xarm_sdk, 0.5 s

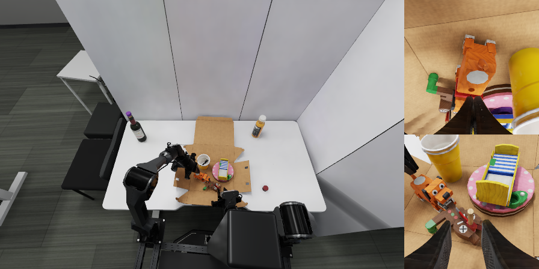R 174 -31 107, 81 27 -51, 22 -96 -17, 27. L 281 96 88, -10 -47 -88, 98 -19 -1, 0. Camera -83 47 1022, 55 3 -84, 3 -100 -1
right.set_servo_cartesian([173.8, -31.0, 107.4, -161.7, -57.4, -2.8])
right.set_gripper_position(230)
left.set_servo_cartesian([281.5, 96.2, 88.4, -179.6, 28.7, 79.2])
left.set_gripper_position(0)

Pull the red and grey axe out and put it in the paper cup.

right.set_servo_cartesian([172.4, -37.0, 100.4, -162.7, -58.2, -2.4])
right.set_gripper_position(238)
left.set_servo_cartesian([285.4, 95.5, 87.4, -180.2, 28.7, 79.2])
